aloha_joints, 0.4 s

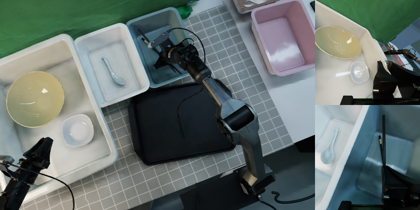R joints 11 134 -116 8 47 -13, 567 -148 67, 45 19 -87, 37 -93 -1, 4. L joints 38 84 -52 -78 66 71, 360 322 227, 75 -56 -34, -29 -75 60, 22. Camera 217 0 982, 17 -7 -98, -34 -94 0
[0.666, 1.461, -0.905, -1.369, 1.154, 1.231, 0.22, 0.195, 2.339, -2.030, 0.140, 0.816, -0.231, 0.04]

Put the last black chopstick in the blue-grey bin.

[0.666, 1.461, -0.905, -1.369, 1.154, 1.231, 0.23, 0.199, 2.406, -2.010, 0.143, 0.755, -0.217, 0.00]
